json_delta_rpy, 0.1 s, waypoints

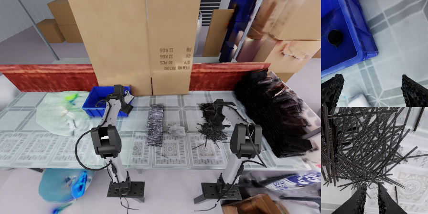R 355 -292 79, -2 1 -100, -98 -18 2, 18. L 472 337 174, 47 11 -88, -37 -88 -31, 77. Camera -113 57 877, 65 2 -76, 2 -100 -2

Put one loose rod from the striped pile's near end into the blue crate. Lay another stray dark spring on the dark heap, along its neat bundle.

{"right": {"position": {"x": -12.2, "y": 31.7, "z": 17.2}, "rotation": {"roll": 1.2, "pitch": -5.0, "yaw": -0.3}, "grip": 0.20}, "left": {"position": {"x": -63.2, "y": -70.6, "z": -4.6}, "rotation": {"roll": -1.2, "pitch": 6.9, "yaw": -21.2}, "grip": 0.83}}
